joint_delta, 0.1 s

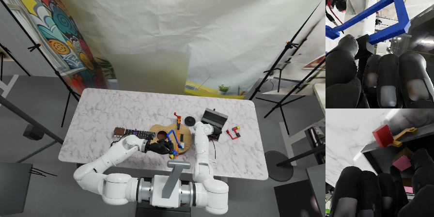R joints -64 -91 93 -61 -118 45 59, 505 -362 26, 25 11 -96, -15 99 7, 33, tips 13 -135 209, 28 -161 197, 12 -122 113, 25 -126 115, 25 -115 98. L joints 74 -35 -47 -118 122 -4 53, 301 -12 293, 48 -65 -59, -35 -76 55, 16, tips -9 154 187, 1 166 190, -9 130 109, -4 126 98, 9 126 85. Camera -80 13 1416, 50 3 -87, 7 -100 0

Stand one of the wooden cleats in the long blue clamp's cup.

R502485525514491493476504t500500500i500500500 L500500500500500500500484t500500500i500501500r500500500
